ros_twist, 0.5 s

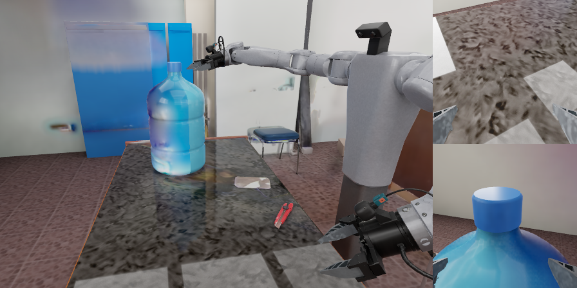R 564 -491 461, 90 36 -26, 37 -93 -1, 82. L 350 395 174, 73 -33 -60, -40 -92 2, 83. Camera 619 801 571, -12 -93 -34, -99 13 0

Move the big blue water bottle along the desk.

right_twist: {linear: {x: 0.034, y: 0.018, z: -0.011}, angular: {x: 0.00, y: 0.00, z: 0.00}}
right_gripper: {position: 0.082}
left_twist: {linear: {x: 0.000, y: 0.000, z: 0.000}, angular: {x: 0.00, y: 0.00, z: 0.00}}
left_gripper: {position: 0.083}
